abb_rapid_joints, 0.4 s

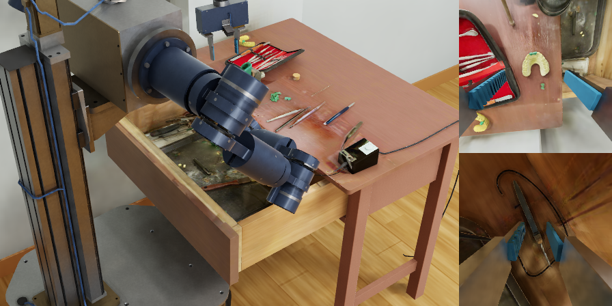R joints 134 -86 -8 76 24 -89 -57, 456 -256 -157, 33 -32 -89, -60 -80 6, 30. L joints -146 -93 137 -66 -45 103 54, 584 218 94, -4 -13 -99, -98 21 1, 81. Torso joints 491. Base. Camera -698 -1294 1185, 52 61 -60, 76 -65 0
T_ROB_R: MoveAbsJ [134.2,-85.7,-8.1,76.4,24.4,-89.0,-57.1], vmax, fine, tool0;
T_ROB_R: g_MoveTo 29.6;
T_ROB_L: MoveAbsJ [-145.6,-93.2,137.2,-65.8,-44.8,103.4,54.0], vmax, fine, tool0;
T_ROB_L: g_MoveTo 81.1;
Set_torso [491.0];
Set_base [0.0,0.0,0.0];

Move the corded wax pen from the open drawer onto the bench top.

T_ROB_R: MoveAbsJ [134.1,-85.9,-8.3,75.6,24.4,-88.4,-57.1], vmax, fine, tool0;
T_ROB_R: g_MoveTo 29.1;
T_ROB_L: g_MoveTo 80.1;
